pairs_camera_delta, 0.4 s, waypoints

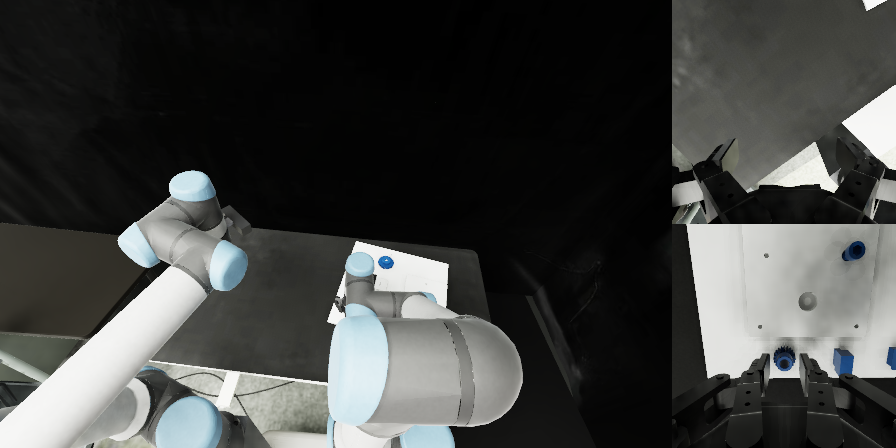R 58 310 997, -2 71 70, 95 23 -20, 27. L -291 122 794, -3 68 73, 71 53 -47, 85. Camera 964, 3 -70 -71

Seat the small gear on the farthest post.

R: position x=+50 y=-32 z=-52 rotation rx=+0.2 ry=+0.0 rz=+0.0 | L: position x=+0 y=+0 z=+0
